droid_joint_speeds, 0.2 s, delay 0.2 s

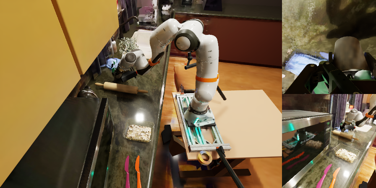R joints -30 17 -1 -122 -70 166 88, 588 -336 51, 37 -50 -79, 81 58 1, 57. Camera 420 647 841, -2 -69 -73, -100 3 0

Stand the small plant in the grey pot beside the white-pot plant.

[0.01, 0.00, -0.01, 0.00, -0.02, 0.01, 0.03, 0.81]
